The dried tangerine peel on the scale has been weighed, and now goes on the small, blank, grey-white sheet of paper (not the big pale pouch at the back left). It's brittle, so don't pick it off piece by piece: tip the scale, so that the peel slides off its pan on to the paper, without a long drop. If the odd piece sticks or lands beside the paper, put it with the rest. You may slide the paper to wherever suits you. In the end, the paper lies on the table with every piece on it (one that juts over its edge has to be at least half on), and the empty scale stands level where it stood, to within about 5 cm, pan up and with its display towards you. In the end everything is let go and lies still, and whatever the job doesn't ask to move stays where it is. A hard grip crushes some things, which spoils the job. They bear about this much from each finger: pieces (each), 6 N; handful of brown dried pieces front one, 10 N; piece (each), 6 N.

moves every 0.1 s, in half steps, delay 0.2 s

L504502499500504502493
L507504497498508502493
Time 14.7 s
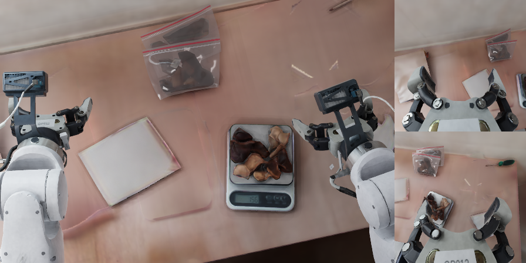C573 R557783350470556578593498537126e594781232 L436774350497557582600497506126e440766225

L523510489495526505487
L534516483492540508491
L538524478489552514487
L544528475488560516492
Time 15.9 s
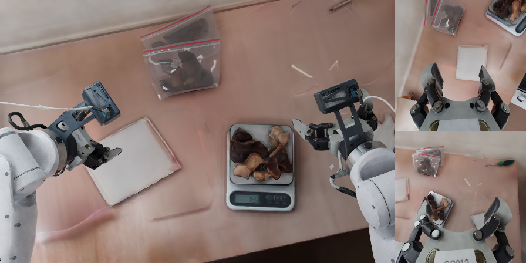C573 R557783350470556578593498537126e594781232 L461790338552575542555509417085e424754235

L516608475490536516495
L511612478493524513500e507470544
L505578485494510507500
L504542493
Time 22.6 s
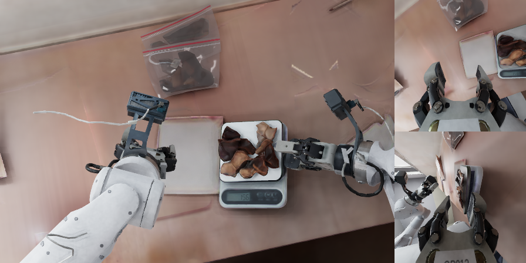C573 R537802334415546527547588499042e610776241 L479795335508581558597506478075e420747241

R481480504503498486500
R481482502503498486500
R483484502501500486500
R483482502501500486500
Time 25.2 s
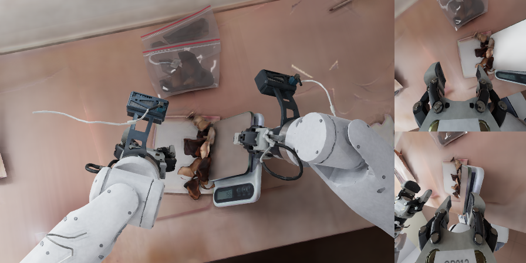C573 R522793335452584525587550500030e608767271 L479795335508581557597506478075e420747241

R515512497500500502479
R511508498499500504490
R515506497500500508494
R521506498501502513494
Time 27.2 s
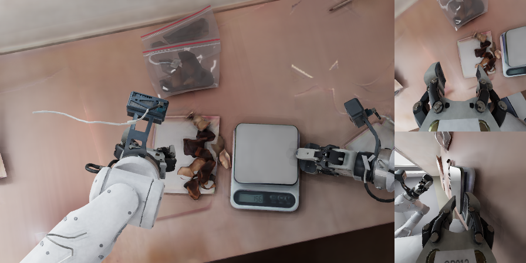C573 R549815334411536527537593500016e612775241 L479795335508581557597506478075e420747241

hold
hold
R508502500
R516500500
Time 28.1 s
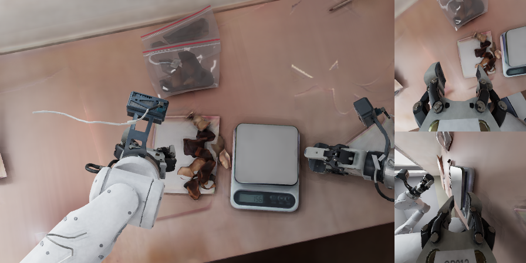C573 R554811334410536526537593501031e616773241 L479795335508581557597506478075e420747241

R531430497500502500520e545472489
R519444496500500498520e542472495
R513462497501498496510
R505484497498500500506
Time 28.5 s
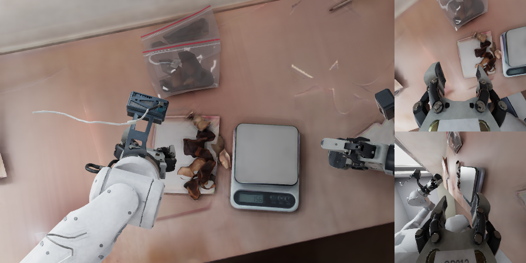C573 R560798334411536527537593501062e622769239 L479795335508581557597506478075e420747241

R502496498
hold
hold
hold
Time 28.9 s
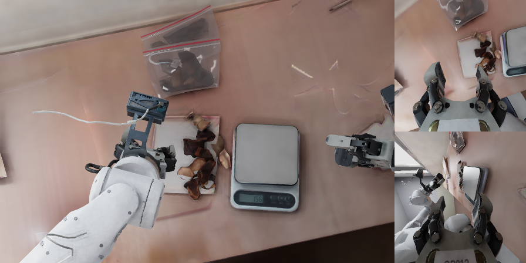C573 R561796334411536527537593501067e625768239 L479795335508581557597506478075e419747241

L502502500500504500500
L502504500500510500500
L505508503500528500500
L505514505500542500500
L503520507500556502500
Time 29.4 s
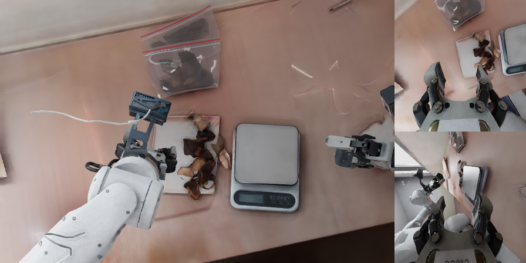C573 R561796334411536527537593501067e625768239 L481796335515581556594505467075e418746241

L505522507500564502500
L502526509500566502500
L502528509500566502500
L503532507498564502500
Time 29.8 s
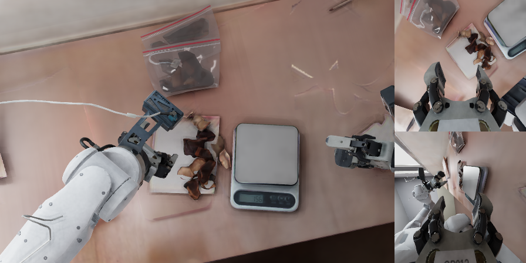C573 R561796334411536527537593500067e625768239 L483800335538581544570506429075e416742243

L507534508500564500500
L507544508500564500500
L507552508498562502500
L507568508498542502500
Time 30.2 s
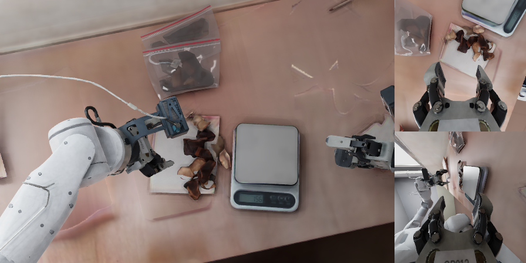C573 R561796334411536527537593500067e625768239 L485806336555581522528507404075e421739251

L505580507498522502500
L497566497497510503500
L495540497
L498522500e509486516
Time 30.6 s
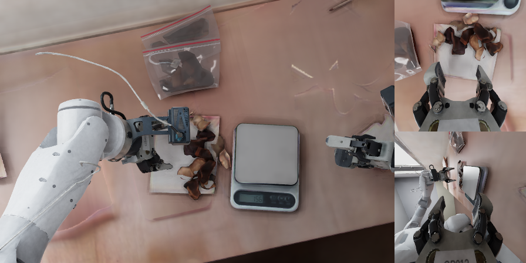C573 R561796334411536527537593500067e625768239 L487818337558581510508507401075e429737260

L500520498e507482516
L491516496
L487512495
L471512492
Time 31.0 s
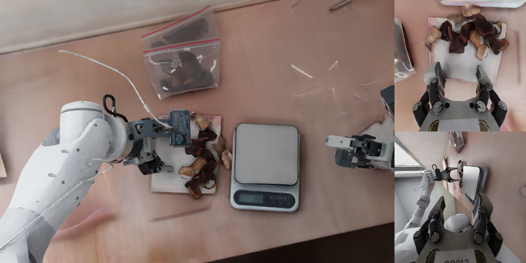C573 R561796334411536527537593500067e625768239 L487821337559580510507506400075e431735263

L457512491
L445512488e479476502
L441514487497498505500e479472504
L440514485496500507500
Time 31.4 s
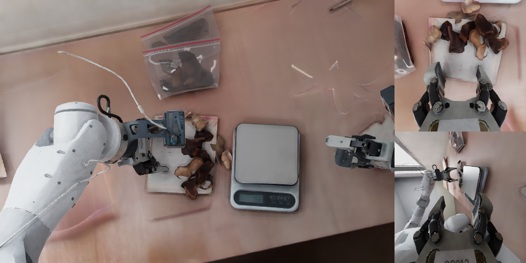C573 R561796334411536527537593500067e625768239 L483821337560579510508507401075e429734263

L443512488499500506500
L455512490
L467514491
L479508493e496482507
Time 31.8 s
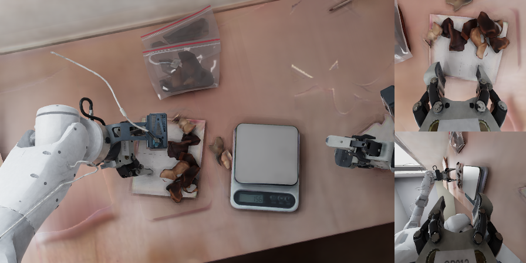C573 R561796334411536527537593500067e625768239 L475821336559580510508506401075e426730263

L483502494e496476509
L483494492499502506500
L491484494
L508456500
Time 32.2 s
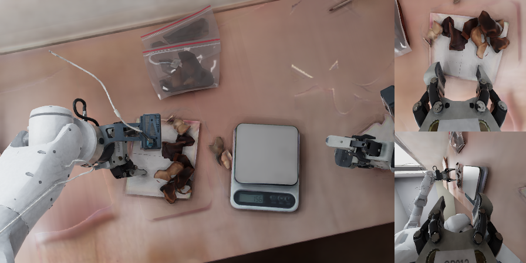C573 R561796334411536527537593500067e625768239 L473821335557581510508506401075e424727263

L524432503
L545428510e491452512
L559438511e505456522
L546466506
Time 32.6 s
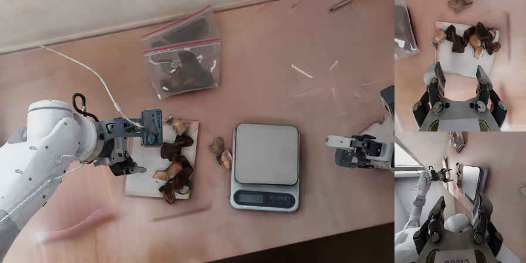C573 R561796334411536527537593500067e625768239 L477810336558581510509506401075e421722263

L534482503
L514496501
L508498500
hold
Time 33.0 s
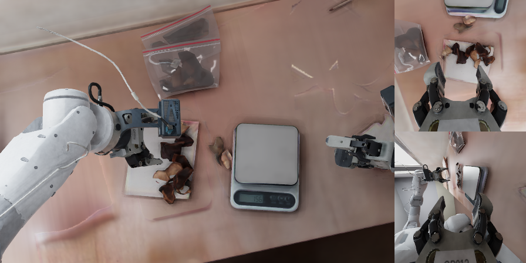C573 R561796334411536527537593500067e625768239 L483805337557582510508506400075e422718265

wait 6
L500500498498496502495
L500498500495490503495
L502494502490472506491
L500492502483454511493
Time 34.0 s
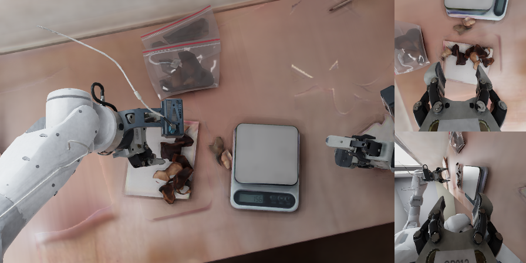C573 R561796334411536527537593500067e625768239 L484806337556582510510504401071e422717265

L508490500479442514490
L515488499476434517493
L523488497474432517491
L531488499474434515494
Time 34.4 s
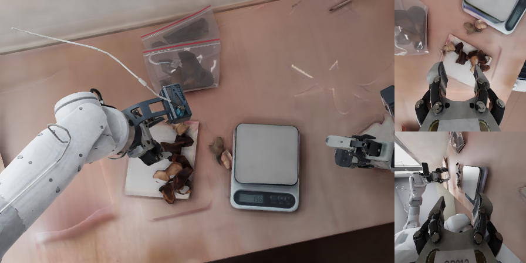C573 R561796334411536527537593500067e625768239 L484804338541589518551494414060e422716266

L539490500474434515490
L542492503474434515493
L548496504474434515490
L550498507474432515494
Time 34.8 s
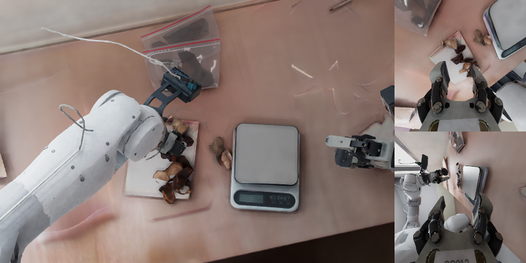C573 R561796334411536527537593500067e625768239 L490803339521596517586490450049e431716271

L558504507476434515491
L564508508477436513493
L566522506479448510500e632528515
L564534508484460509500
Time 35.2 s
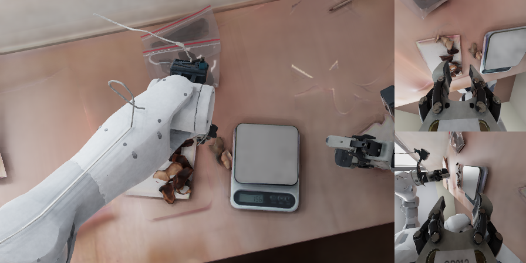C573 R561796334411536527537593500067e625768239 L499803341506599509599495491040e447717277

L539536500489476504500
L517528496494490501500
L497518497
L499508494
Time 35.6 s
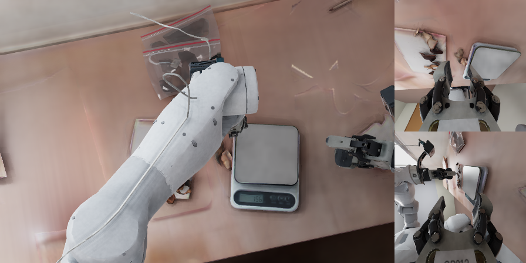C573 R561796334411536527537593500067e625768239 L510809342500600501599500514037e470722278

L499502494
L499502494
L499502496
L499502496
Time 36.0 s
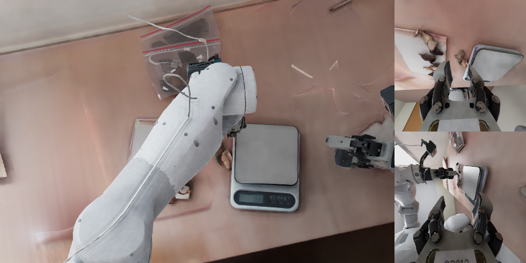C573 R561796334411536527537593500067e625768239 L510809342500600501599500514037e471722278

L499502496
hold
hold
hold
hold
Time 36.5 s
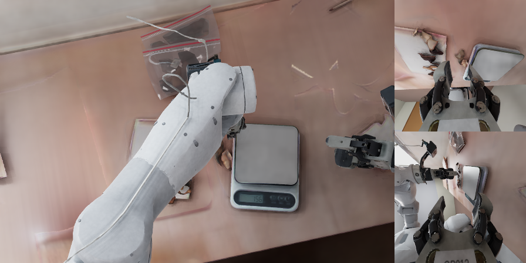C573 R561796334411536527537593500067e625768239 L510810342500600500599500515037e472723278

L500504500
L500506500
L500518500
L502530498
L502542498
L500548500
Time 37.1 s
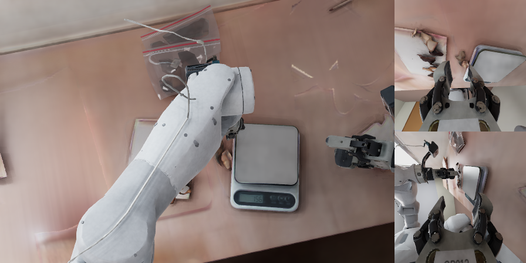C573 R561796334411536527537593500067e625768239 L510813342500600500599500515037e475724276

L500544500e573518475
L496540499e543516481
L498526500
L500514498502500500500
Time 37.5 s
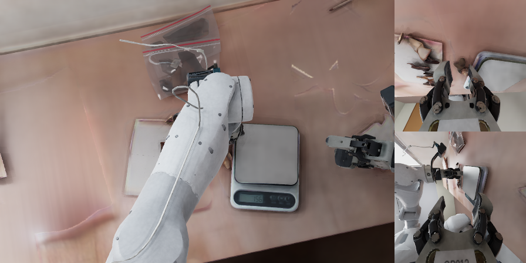C573 R561796334411536527537593500067e625768239 L510821342501600501599499515037e484727273

L502504500
L502504498
L502504498
L502504498
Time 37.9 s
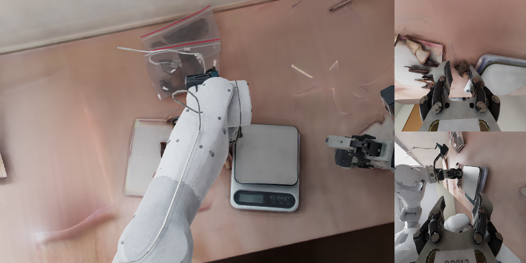C573 R561796334411536527537593500067e625768239 L509823341500600502599500515037e484728273

L502504498
L502504498
L502504498
L502504498
L502504498
L502504498
L502504498
L502504498
L502504498
L502506498502502500500
L504506499506502499500
L504506499508502500500
L505508497510502500500e415512514
L500500500500500500500
L500500500500500500500
L494496501
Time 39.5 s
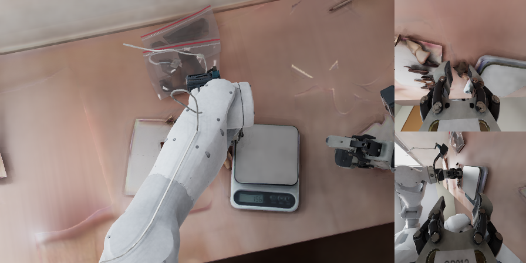C573 R561796334411536527537593500067e625768239 L509823342499600504599500516036e480729274

L492496500
L496496501e485498503
L506496501
L503496503
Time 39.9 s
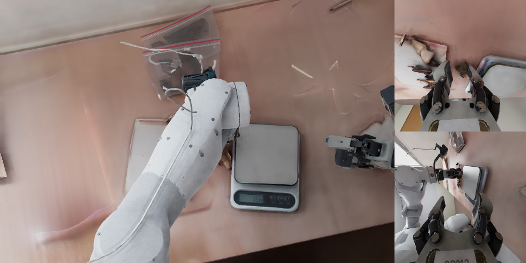C573 R561796334411536527537593500067e625768239 L508822342499600503599500516036e477729274

L501496504
L501496504
hold
hold
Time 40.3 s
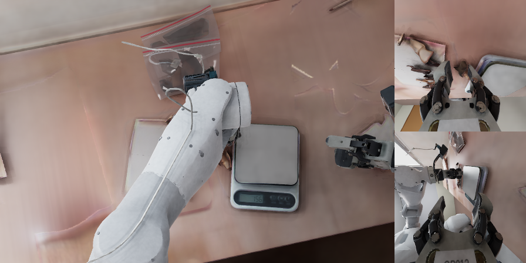C573 R561796334411536527537593500067e625768239 L508822342499600503599500516036e477729274

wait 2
L502502500
L502502498
L502502498500500500490
L500502498500500500490
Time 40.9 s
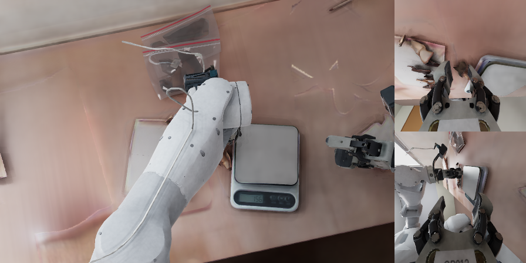C573 R561796334411536527537593500067e625768239 L509822342499600504599500516036e478729274

L498502498500500500493
hold
hold
hold
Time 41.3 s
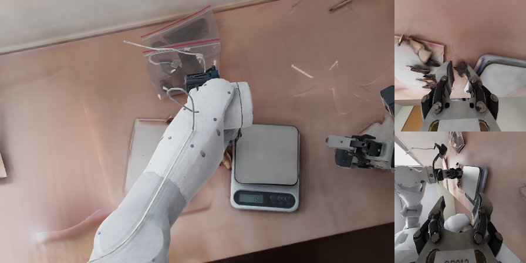C573 R561796334411536527537593500067e625768239 L509822342499600504599500516027e477729274

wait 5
L500502500500500500506
L500504500500500500506
L500504500500500500496
L502502500500500500494
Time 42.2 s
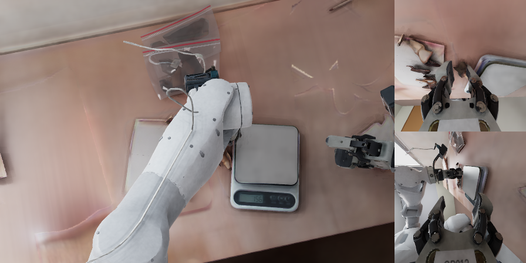C573 R561796334411536527537593500067e625768239 L509822342499600504599500516031e477729274

L502500500500500500495
hold
hold
hold
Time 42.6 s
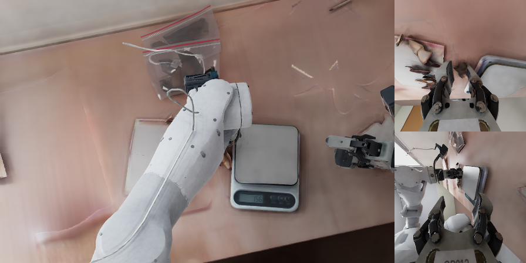C573 R561796334411536527537593500067e625768239 L509823342499600504599500516028e478729274

L500500500500500500507
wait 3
L500498500
L500496500
L502494500
L500494502
L500494502
L500496502
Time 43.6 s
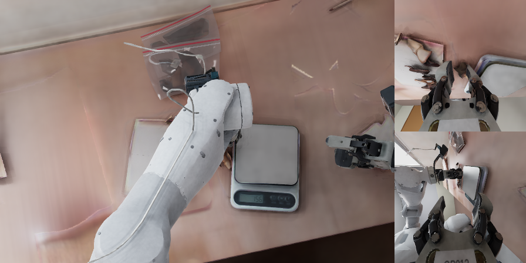C573 R561796334411536527537593500067e625768239 L509822342499600504599500516028e477729274

L499494504
L499492504
L499486504
L500482502
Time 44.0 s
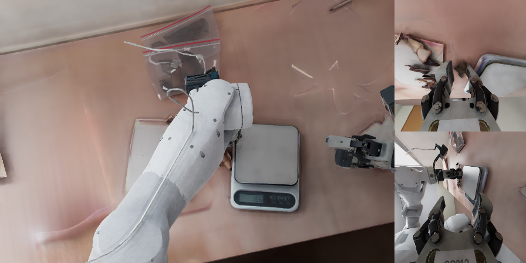C573 R561796334411536527537593500067e625768239 L509822342499600504599500516028e476728275

L500476502
L502470500
L502468500
L502470502
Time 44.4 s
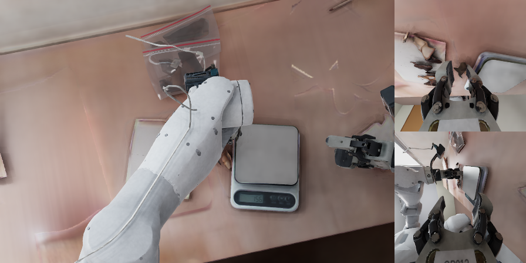C573 R561796334411536527537593500067e625768239 L509818342499600504599501516028e473727276

L502478502
L502484502
L502490500
L500494500
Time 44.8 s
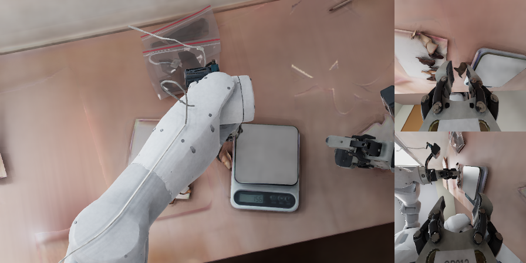C573 R561796334411536527537593500067e625768239 L509814342499600504599500516028e469725277

hold
hold
hold
hold
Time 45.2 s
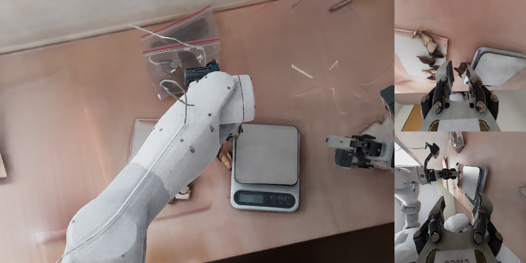C573 R561796334411536527537593500067e625768239 L509813342499600504599500516028e468725277

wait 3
L494494501
L490488500
L458480505500504500500
L433472508500506500500
L404480518502506500500
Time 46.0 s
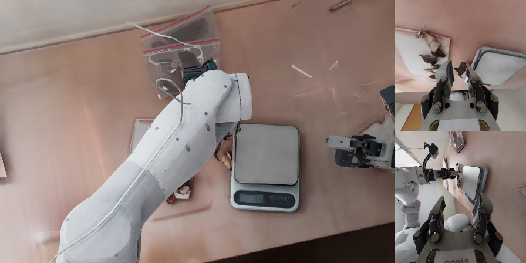C573 R561796334411536527537593500067e625768239 L506811342500600503599500515028e464723277

L397492521502506500500
L393512520502504500500
L395526520502504500500
L415548514502504502500
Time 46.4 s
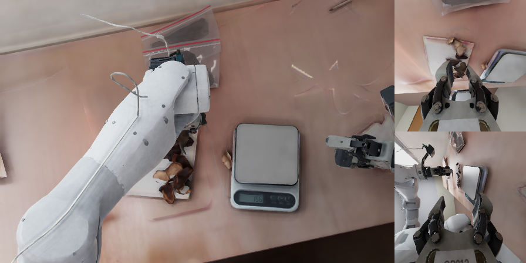C573 R561796334411536527537593500067e625768239 L489809345500600504599499511028e453722277

L428564509500504502500
L461554500
L482536498
L498516500502500502514
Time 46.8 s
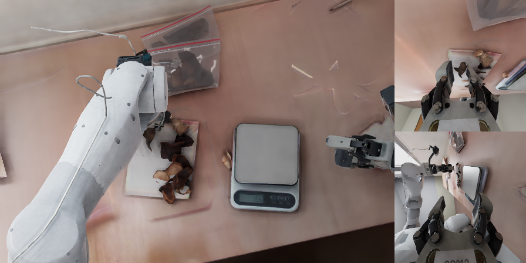C573 R561796334411536527537593500067e625768239 L473818348501600505600499508028e450725276

L498508500502500502506
L498502498
hold
hold
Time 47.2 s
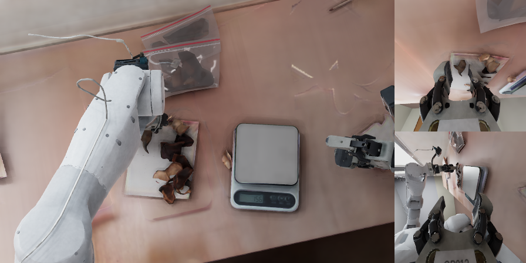C573 R561796334411536527537593500067e625768239 L473820348500600505600500508035e451726275

hold
hold
L500494500
L502486500500502500500
L515454495500504500500
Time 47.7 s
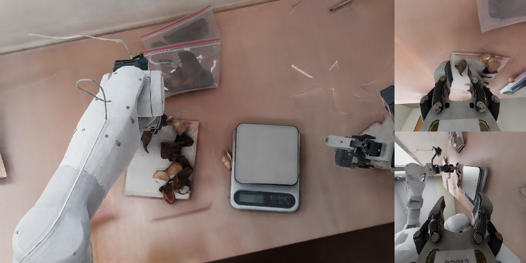C573 R561796334411536527537593500067e625768239 L473820348500600506600500508035e450725275

L526428491500506500500
L559426482502508498500
L582436473502508498500e484480500
L603462461500510498500e505496503
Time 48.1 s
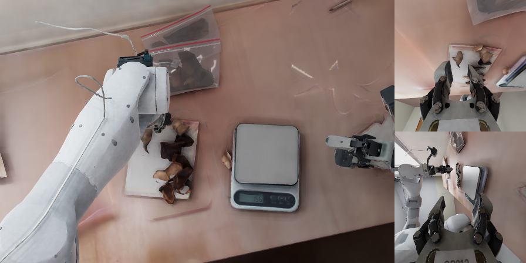C573 R561796334411536527537593500067e625768239 L476811346499600505600501506035e446722276

L609480462501510496500
L607510460500510498500
L603530461502510498500
L579556468500508500500
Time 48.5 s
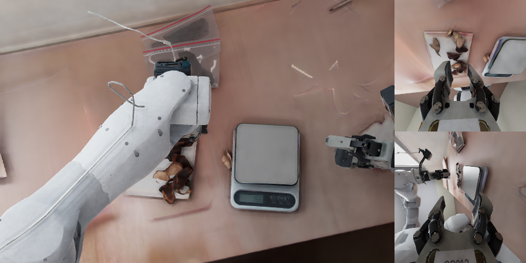C573 R561796334411536527537593500067e625768239 L497805339500600507600500500035e449721276

L558570476500508500500
L527556488
L510534492
L504512499
